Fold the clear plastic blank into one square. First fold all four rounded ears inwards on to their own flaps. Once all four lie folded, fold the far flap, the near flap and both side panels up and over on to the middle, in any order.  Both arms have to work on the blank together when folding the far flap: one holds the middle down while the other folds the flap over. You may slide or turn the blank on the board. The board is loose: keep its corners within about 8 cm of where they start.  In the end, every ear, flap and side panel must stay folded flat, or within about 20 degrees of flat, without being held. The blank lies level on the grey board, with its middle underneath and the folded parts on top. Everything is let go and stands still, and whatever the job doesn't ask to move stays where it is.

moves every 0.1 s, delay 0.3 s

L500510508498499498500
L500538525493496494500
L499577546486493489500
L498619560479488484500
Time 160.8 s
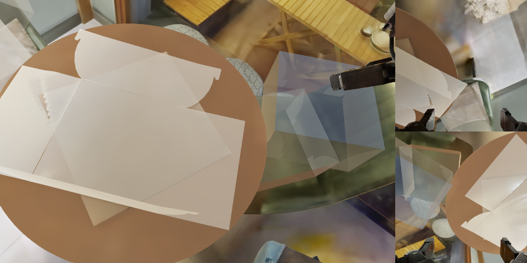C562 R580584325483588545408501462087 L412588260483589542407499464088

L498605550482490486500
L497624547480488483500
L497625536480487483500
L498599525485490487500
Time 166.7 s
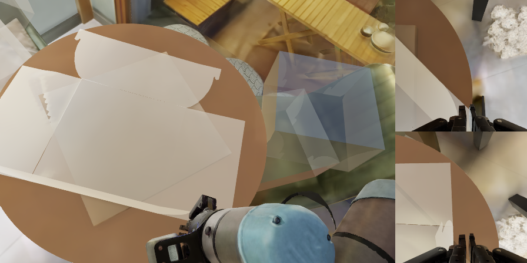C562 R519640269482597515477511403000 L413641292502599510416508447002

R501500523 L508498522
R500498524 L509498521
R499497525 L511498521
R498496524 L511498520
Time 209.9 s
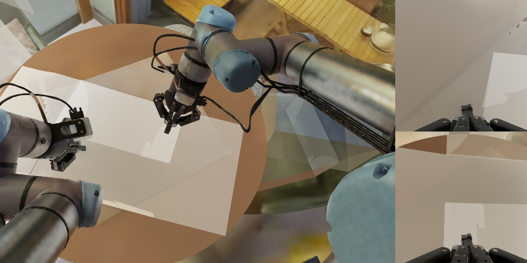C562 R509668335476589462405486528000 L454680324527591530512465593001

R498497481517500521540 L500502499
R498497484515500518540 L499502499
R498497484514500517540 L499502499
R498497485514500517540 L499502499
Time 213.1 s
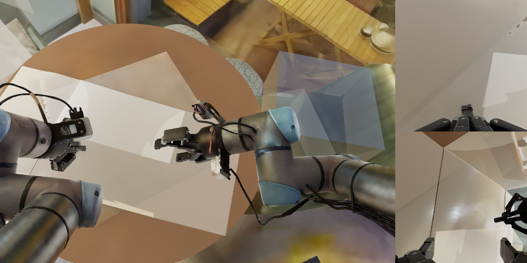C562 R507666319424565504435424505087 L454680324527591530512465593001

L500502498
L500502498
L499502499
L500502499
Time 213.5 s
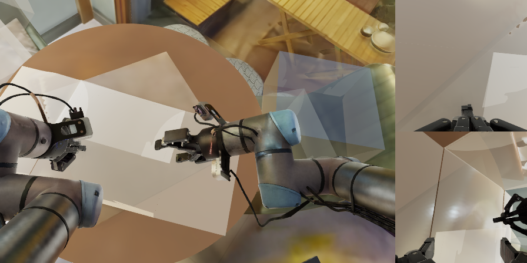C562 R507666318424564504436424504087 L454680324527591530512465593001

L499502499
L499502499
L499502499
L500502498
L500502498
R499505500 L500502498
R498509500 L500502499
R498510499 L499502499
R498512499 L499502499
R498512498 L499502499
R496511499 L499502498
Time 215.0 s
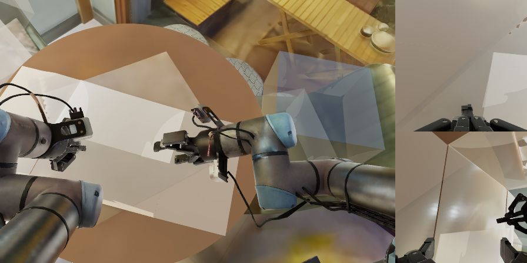C562 R506670319424565504436424504087 L454680324527591531512465593000

R489502502 L499502499
R491501502 L499502499
R491498502501500502500 L499502498
R492495503501500504500 L500502498
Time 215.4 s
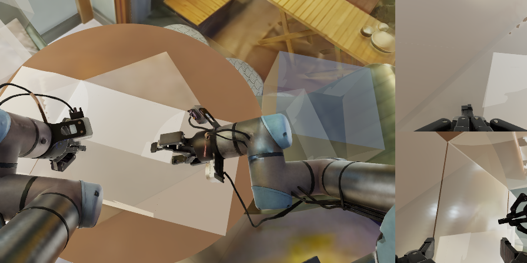C562 R504671319424565504436424504087 L454680324527591531512465593000

R493488503501500508500 L500502498
R494483503501500511500 L500502499
R496483502501500510500 L500502499
R498488501500500508500 L499502499
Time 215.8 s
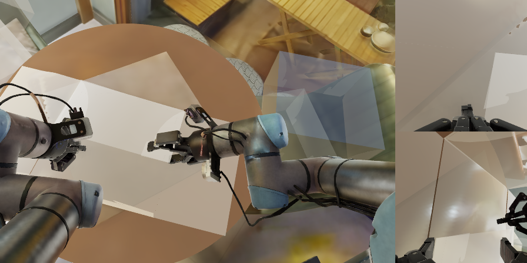C562 R502671319423563504437422504087 L454680324527591531512465593000

R499492500500500505500 L499502499
R500496500 L499502498
L499502498
L500502498
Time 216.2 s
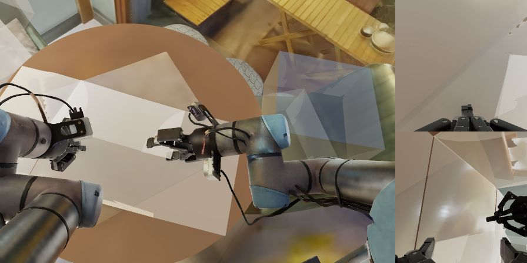C562 R501667320418557505443418503087 L454680324527591531512465593000

L500502499
L499502499
L500502499
L499502499
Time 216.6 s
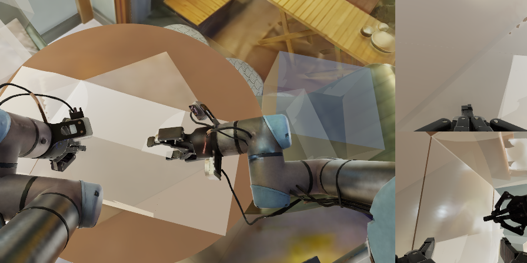C562 R501667320417556505444417503087 L454680324527591531512465593000

L500502498
L499502498
L499502498
L499502499
R499494501500500501500 L500502499
R499488502500500503500 L500502499
R498482504500500504500 L500502499
R498479505501500505500 L499502498
R499477507501500505500 L499502498
R500476508501500504500 L499502498
R500475508501500504500 L499502499
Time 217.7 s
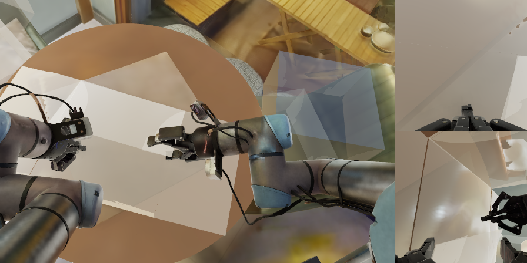C562 R501664320416554505446416504087 L454680324527591531512465593000

R500476508501500503500 L500502499
R501476509 L500502499
R501476510 L500502499
R502476511 L500502498
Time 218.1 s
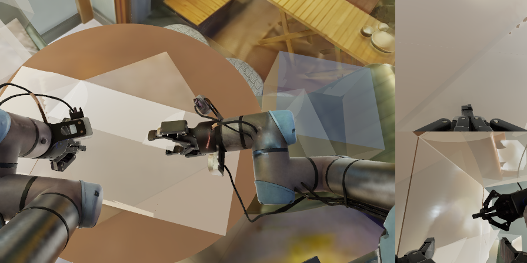C562 R501659322414551505449414503087 L454680324527591531512465593000

R502477511 L499502498
R502477511 L499502498
R503478512 L499502499
R503478513 L499502499
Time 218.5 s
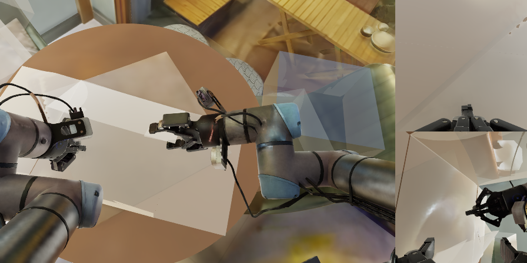C562 R502653324414550505450414503087 L454680324527591531512465593000

R503479514 L500502499
R503479515 L500502499
R503479515 L500502499
R504479516 L499502498
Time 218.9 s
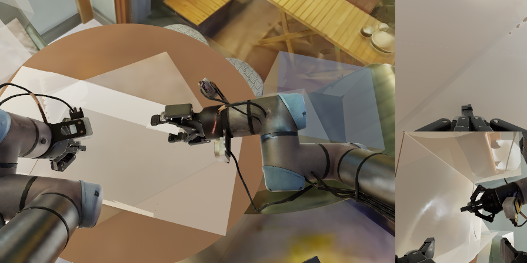C562 R502649327414550505450414503087 L454680324527591531512465593000

R504480515 L499502498
R504481516 L499502498
R504482517 L499502499
R504482518 L500502499
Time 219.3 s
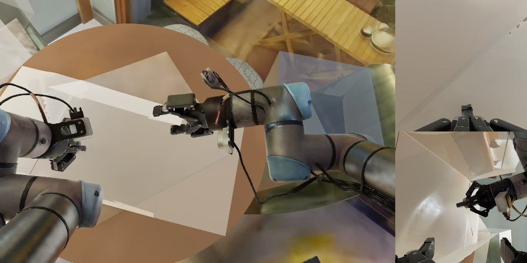C562 R503644330414550505450414503087 L454680324527591531512465593000

R504483518 L500502499
R504483519 L500502499
R504484520 L500502499
R504484520 L499502498
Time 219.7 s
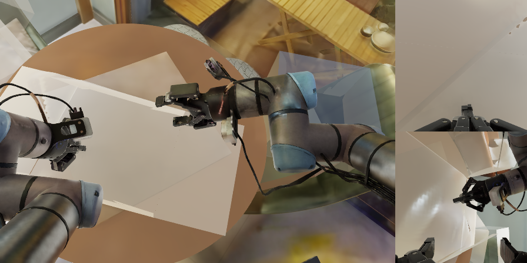C562 R504640335414550505450414503087 L454680324527591531512465593000

R504485520 L499502498
R505486520 L499502498
R505487521 L499502499
R505488522 L500502499
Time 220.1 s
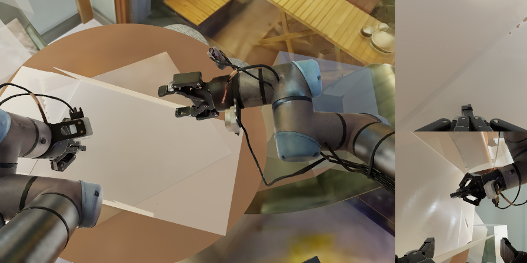C562 R505637339414550505450414503087 L454680324527591531512465593000

R505489521 L500502499
R505490522 L500502499
R505491522 L499502499
R505491523 L499502498
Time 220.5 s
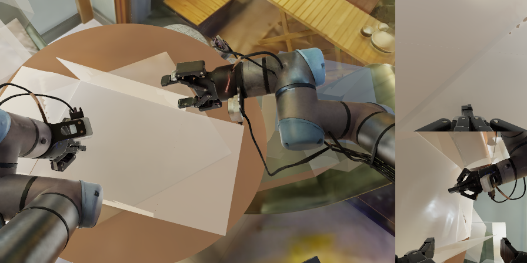C562 R506634344414550505450413503087 L454680324527591531512465593000

R505492523 L499502498
R506493523 L499502498
R506494523 L500502499
R506494524 L500502499
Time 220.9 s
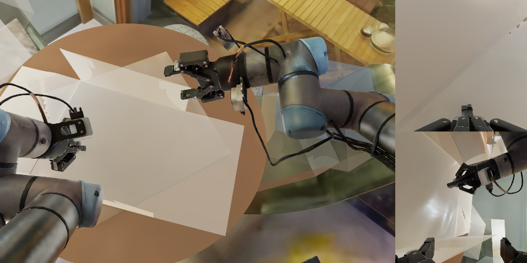C562 R507632349414550505450413503087 L454680324527591531512465593000

R505495523 L500502499
R505496524 L499502499
R505497524 L499502498
R506498524 L499502498
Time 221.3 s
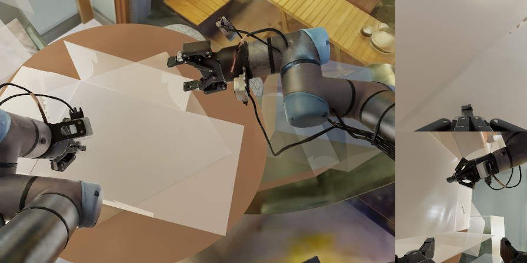C562 R509631354414550505450413503087 L454680324527591531512465593000

R506498523 L499502498
R506499524 L500502499
R506500524 L500502499
R506501524 L500502499
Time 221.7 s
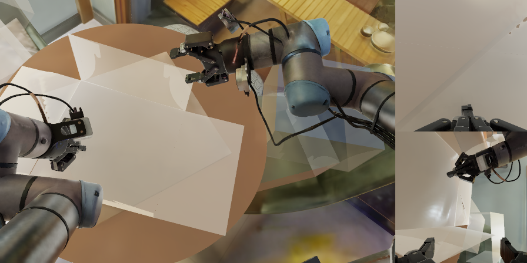C562 R510630360414550505450413503087 L454680324527591531512465593000

R505501523 L499502499
R505496522 L499502498
R505492521 L499502498
R504489518 L499502498
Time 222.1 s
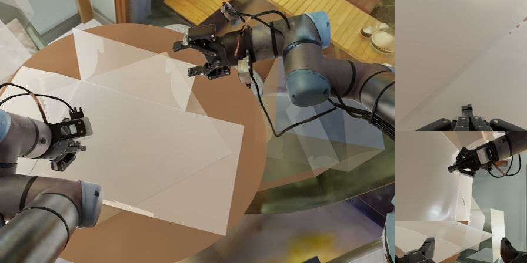C562 R511631365414550505450413503087 L454680324527591531512465593000

R503485514 L500502498
R503482512 L500502499
R502480509 L500502499
R502485510 L499502499
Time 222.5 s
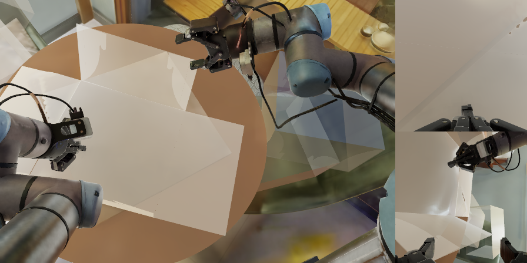C562 R512629370414550505450413503087 L454680324527591531512465593000

R502489510 L499502499
R502493511 L499502498
R503497511 L500502498
R503500511 L500502498
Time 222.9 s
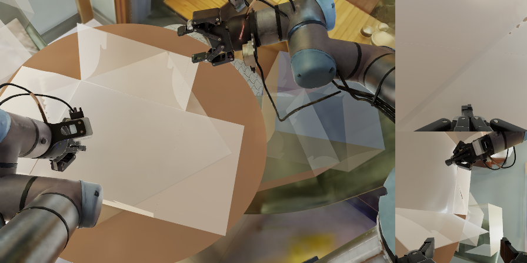C562 R513626372414550505450413503087 L454680324527591531512465593000

R503500510 L500502499
R502500509 L499502499
R502500508 L499502499
R501501507 L499502499
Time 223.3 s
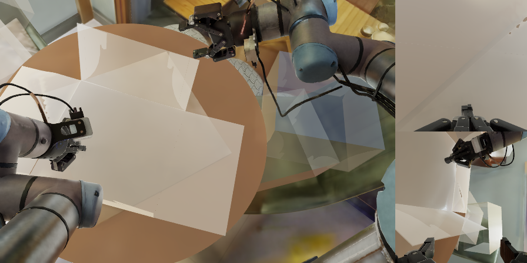C562 R514625374414550505450413503087 L454680324527591531512465593000

R501501507 L499502498
R501501506 L500502498
R501501506 L500502498
R501500505 L500502499
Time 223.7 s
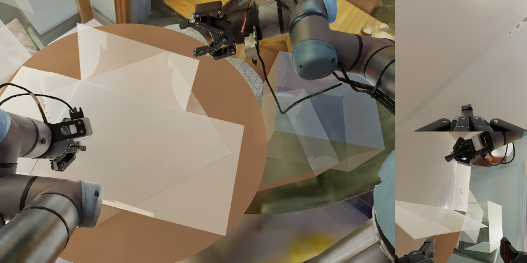C562 R514625376414550505450413503087 L454680324527591531512465593000

R501500505 L499502499
R501500505 L499502499
R501500505 L499502498
R501500505 L499502498
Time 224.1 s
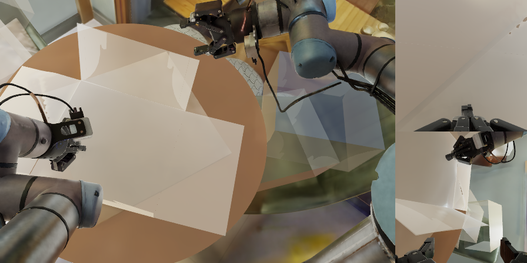C562 R514626377414550505450413503087 L454680324527591531512465593000

R501500505 L499502498
R501500505 L500502499
R501501504 L500502499
R501501504 L499502499
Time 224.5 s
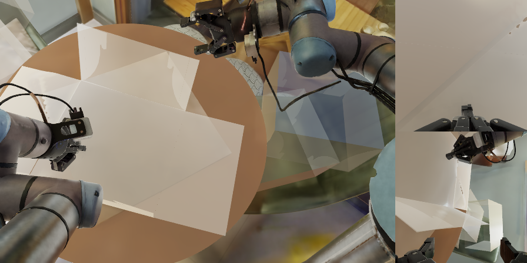C562 R514626378414550505450413503087 L454680324527591531512465593000

R502501504 L500502499
R501500504 L499502498
R501500503 L499502498
R501499502 L499502498
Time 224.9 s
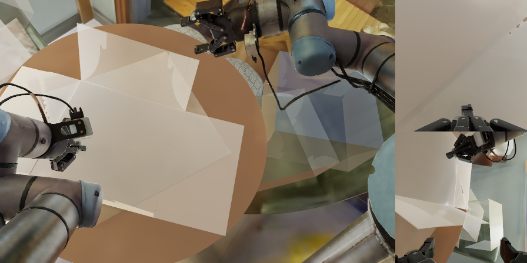C562 R515626379414550505450413503087 L454680324527591531512465593000

L500502499
L500502499
L499502499
L499502499
L499502498
L500502498
L500502498
L500502499
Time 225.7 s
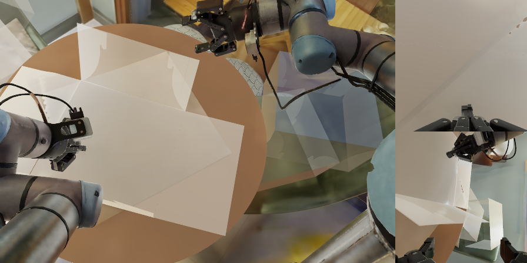C562 R515626380414550505450413503087 L454680324527591531512465593000

L499502499
L499502499
L499502499
R500506498 L499502498
R500512496 L500502498
R500516495 L500502498
R499519490 L499502498
R498519487 L499502499
R498518485 L499502499
R496513482 L499502499
R495507479 L500502499
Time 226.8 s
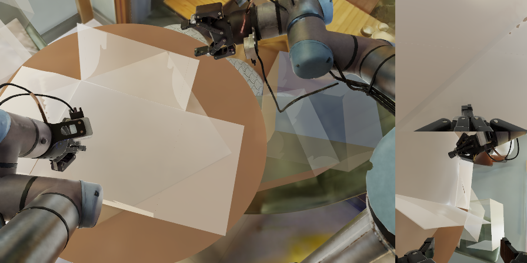C562 R515630378414550505450413503087 L454680324527591531512465593000

R494501477 L500502498
R494499477 L499502498
R494498477 L499502498
R494499476 L499502499
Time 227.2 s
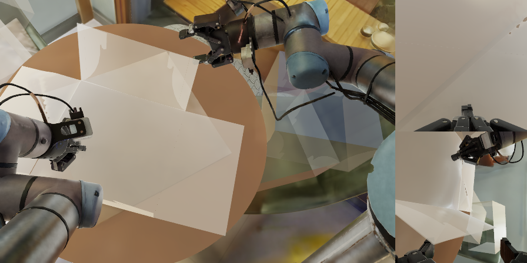C562 R514633374414550505450413503087 L454680324527591531512465593000

R494499476499500499500 L500502499
R494499476 L500502499
R493501476 L500502499
R493502476500500498500 L499502498
